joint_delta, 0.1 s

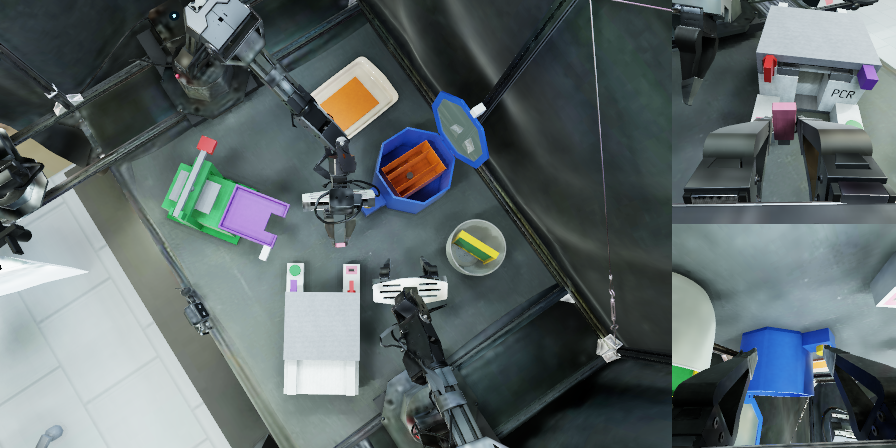R joints -15 -17 55 -36 22 -134, 133 -172 99, 35 45 -82, -84 53 -8, 64. L joints 20 19 20 -86 42 112, 38 -55 121, -46 -74 -49, -87 49 6, 18. Camera -63 -163 1283, 10 12 -99, 83 -56 1

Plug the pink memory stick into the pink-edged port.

R500500500500500500501 L498561458432529582482
